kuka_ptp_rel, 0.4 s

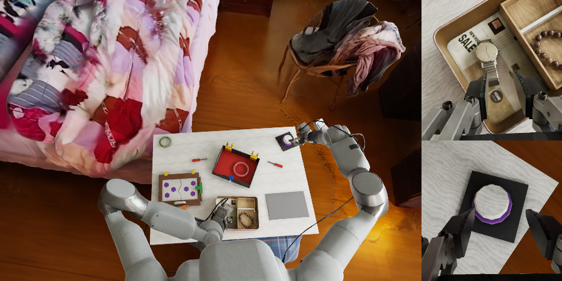R joints 24 41 -95 45 79 -16 -40, 668 -422 98, 41 29 -86, 57 -82 0, 57. L joints -15 -63 90 -130 -116 2 -68, 291 -26 100, 36 -24 -90, -55 -84 0, 27. Camera 49 49 1391, 44 -2 -90, -6 -100 -1

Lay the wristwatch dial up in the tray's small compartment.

R: GRIP(58.0)
L: PTP_REL {A1 3.47, A2 -1.72, A3 -1.70, A4 -0.29, A5 -1.15, A6 -8.22, A7 -8.14}
L: GRIP(27.7)
